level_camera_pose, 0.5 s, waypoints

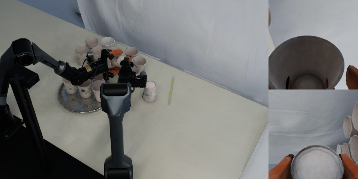R -22 1027 1135, 13 4 99, -3 100 -4, 55. L -65 1020 1151, 85 2 52, 0 -100 3, 83. Camera 1215, 0 72 69, 100 0 0
R494757534513504599497600496055 L484755538585502552500400503083

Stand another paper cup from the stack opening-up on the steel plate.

R494756534513504599497600496053 L484756538585504552503400503060
